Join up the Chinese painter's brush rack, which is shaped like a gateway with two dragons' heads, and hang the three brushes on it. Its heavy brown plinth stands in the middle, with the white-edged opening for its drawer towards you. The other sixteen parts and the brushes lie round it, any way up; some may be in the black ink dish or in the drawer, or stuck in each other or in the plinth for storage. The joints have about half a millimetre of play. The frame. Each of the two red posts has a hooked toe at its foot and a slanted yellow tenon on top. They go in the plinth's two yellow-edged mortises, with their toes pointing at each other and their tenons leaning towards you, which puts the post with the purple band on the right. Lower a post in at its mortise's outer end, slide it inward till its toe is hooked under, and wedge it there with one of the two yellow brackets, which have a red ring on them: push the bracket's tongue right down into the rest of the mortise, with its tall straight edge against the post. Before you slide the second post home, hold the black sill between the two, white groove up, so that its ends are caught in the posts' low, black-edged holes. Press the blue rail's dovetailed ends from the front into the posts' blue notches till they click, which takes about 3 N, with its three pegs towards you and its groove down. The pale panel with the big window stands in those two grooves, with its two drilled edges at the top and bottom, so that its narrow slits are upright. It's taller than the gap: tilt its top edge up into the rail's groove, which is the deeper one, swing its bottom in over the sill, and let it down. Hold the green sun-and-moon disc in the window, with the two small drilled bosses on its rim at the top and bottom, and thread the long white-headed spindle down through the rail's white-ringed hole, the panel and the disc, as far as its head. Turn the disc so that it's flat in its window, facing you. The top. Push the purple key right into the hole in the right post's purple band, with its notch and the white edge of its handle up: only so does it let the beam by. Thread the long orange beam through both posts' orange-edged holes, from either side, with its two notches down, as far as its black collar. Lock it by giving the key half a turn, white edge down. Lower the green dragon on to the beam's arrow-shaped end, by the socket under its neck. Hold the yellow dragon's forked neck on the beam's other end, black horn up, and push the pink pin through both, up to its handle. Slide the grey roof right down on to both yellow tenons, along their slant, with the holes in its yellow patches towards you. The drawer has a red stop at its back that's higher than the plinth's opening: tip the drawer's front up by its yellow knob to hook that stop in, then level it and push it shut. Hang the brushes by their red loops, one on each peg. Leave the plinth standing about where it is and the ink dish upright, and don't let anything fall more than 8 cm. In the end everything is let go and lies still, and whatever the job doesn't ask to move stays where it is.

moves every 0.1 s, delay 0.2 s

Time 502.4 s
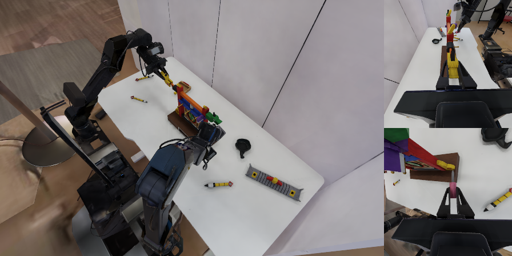C555 R510690363515578561567538436015 L469668439563527428425500434021

R465485515506501503490
R466485518506501502490
R466484519507501501490
R466484521507501501490
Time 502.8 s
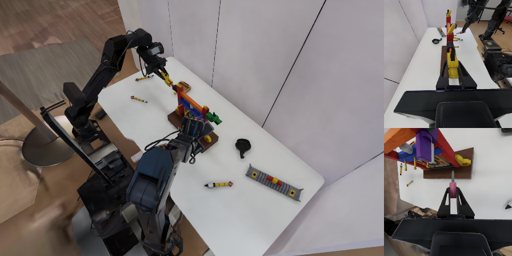C555 R498686369514574566562546436015 L469668439563527428425500434021

R466485523507501502490
R467488523506501502490
R468489524506501501490
R468490525506501501490
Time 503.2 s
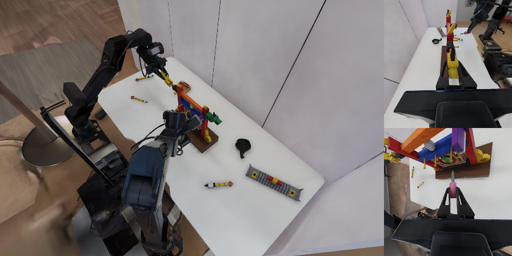C555 R487680377515568572558553438015 L469668439563527428425500434021

R468490525506501502490
R470491527505501501490
R471491529505501501490
R472492528505501501490
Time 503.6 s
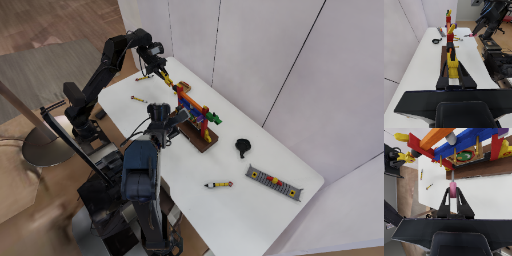C555 R476676386517562576554559440015 L469668439563527428425500434021

R474494529505501501490
R476494531505501500490
R477495532504501500490
R481496532504501500490
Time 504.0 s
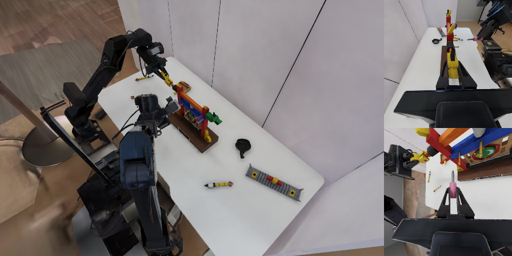C555 R468674398519557580552564443015 L469668439563527428425500434021

R486497530504501500490
R490498526503501500490
R491498521
R493498513
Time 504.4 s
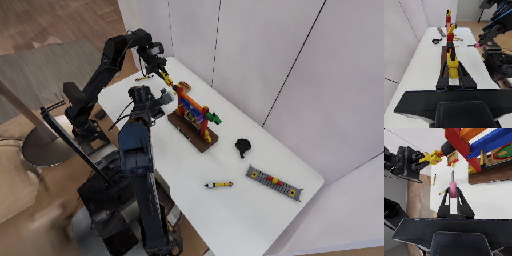C555 R463673409520553582550566444015 L469668439563527428425500434021

R497498510502500500490
R501499510
R502499510
R502499508
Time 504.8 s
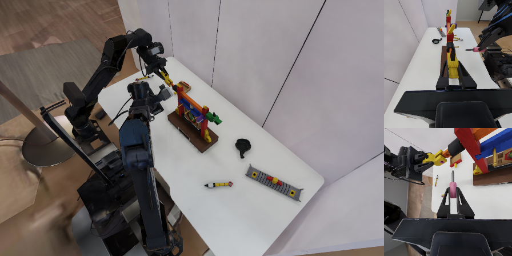C555 R461672414520552583550567445015 L469668439563527428425500434021

R503498507
R504499507501501499490
R504499507
R502500506
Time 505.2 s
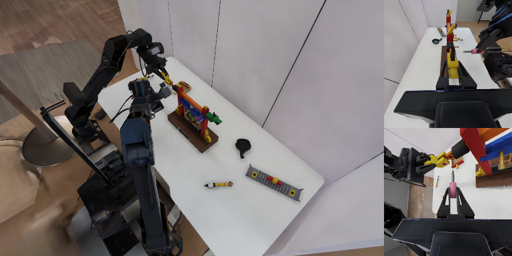C555 R462672417520552583550567446015 L469668439563527428425500434021

R502499503
hold
hold
hold
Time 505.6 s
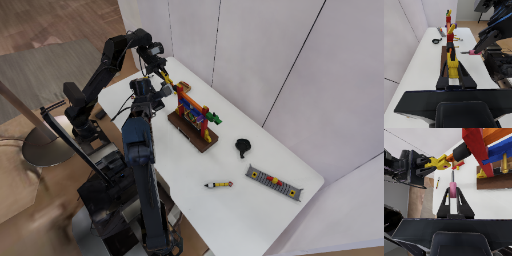C555 R463672418521551583550567446015 L469668439563527428425500434021

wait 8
L500499499
L501498498499500499490
L501498497
L502499496
L502499496
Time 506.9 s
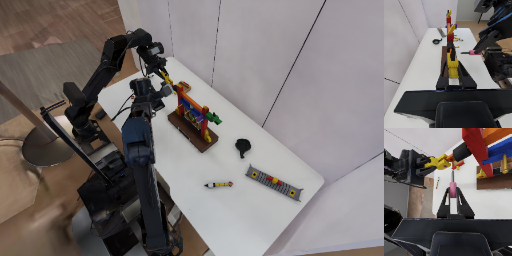C555 R463672418521551583550567446015 L469667439564526428425501434021

L502499495
L501499496
L501499496
L502499497
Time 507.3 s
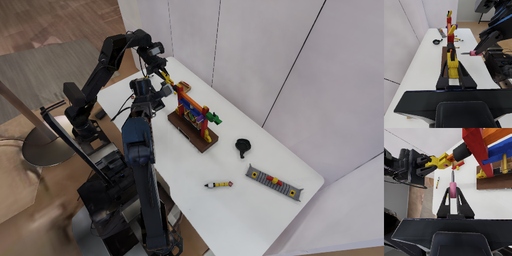C555 R463672418521551583550567446015 L470667438564526428425501434021

L502499496
L502499496
L501499496
L501499497
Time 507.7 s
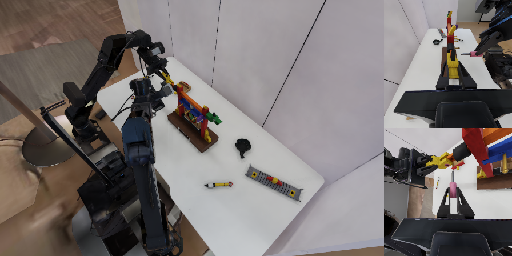C555 R463672418521551583550567446015 L470667437564526428425501434021

L501499498
L500499498
L500499498
hold
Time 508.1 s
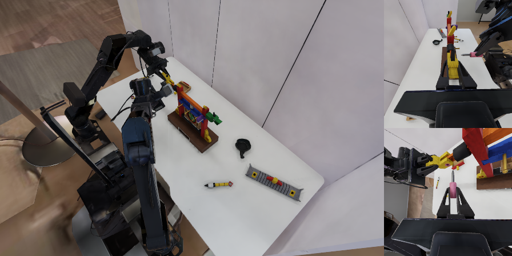C555 R463672418521551583550567446015 L471667437564526428425501434021

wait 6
L501500499
L502500497
L502500497
L501500497500501499490
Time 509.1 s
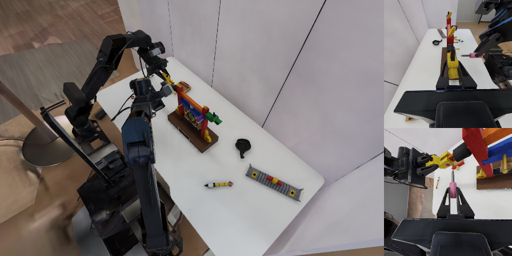C555 R463672418521551583550567446015 L471667436564526428425500434021

L501501497
L502501497
L503502497
L502500498
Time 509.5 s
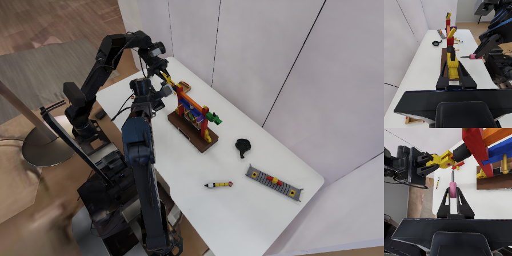C555 R463672418521551583550567446015 L472667435564525427425501434021

L502500498
L502501498
L502501497
L502500497
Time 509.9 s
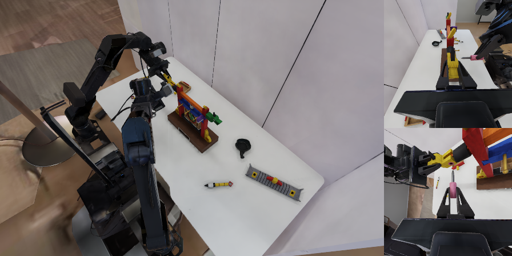C555 R463672418521551583550567446015 L473667434564525427425501434021

L501500498
hold
hold
hold
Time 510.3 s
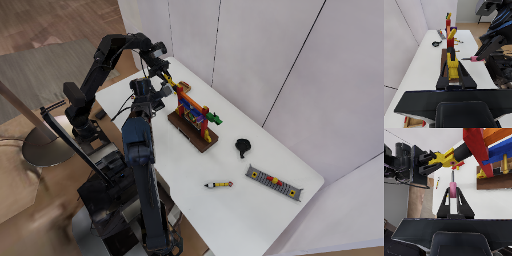C555 R463672418521551583550567446015 L473667434564525427425501434021

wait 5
L501501499
L501501499500499500490
hold
hold
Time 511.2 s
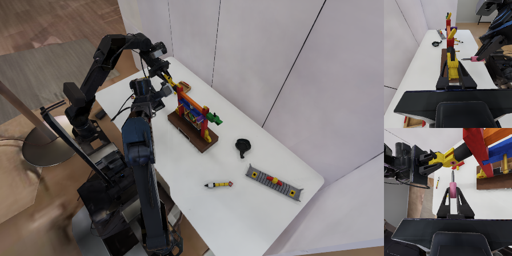C555 R463672418521551583550567446015 L473668433564525427425501434021

hold
hold
hold
hold
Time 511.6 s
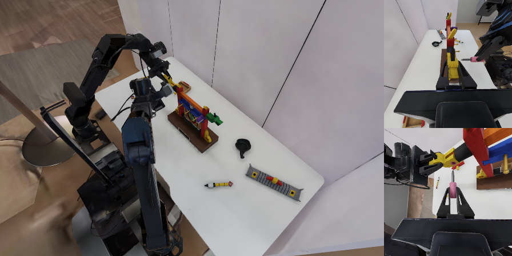C555 R463672418521551583550567446015 L473667433564525427425501434021

hold
hold
hold
hold
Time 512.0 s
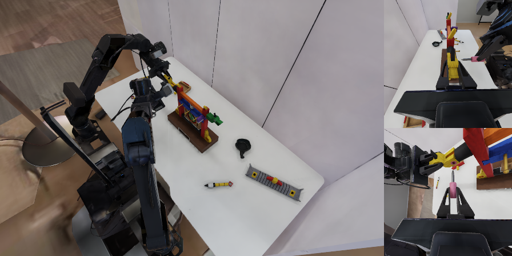C555 R463672418521551583550567446015 L473668433564525428425501434021

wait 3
L500500499
L501500499501500500490
hold
hold
